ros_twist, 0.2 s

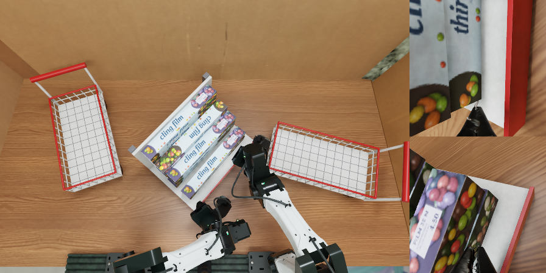R 391 -141 114, 68 11 -72, -29 -86 -41, 0. L 199 22 71, 64 33 -69, -50 -52 -70, 0. Camera 151 2 988, 32 0 -95, -1 -100 0

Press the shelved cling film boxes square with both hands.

right_twist: {linear: {x: 0.028, y: -0.033, z: -0.081}, angular: {x: 0.09, y: -0.03, z: 0.14}}
right_gripper: {position: 0.000}
left_twist: {linear: {x: 0.052, y: -0.043, z: -0.002}, angular: {x: 0.03, y: 0.05, z: 0.18}}
left_gripper: {position: 0.000}
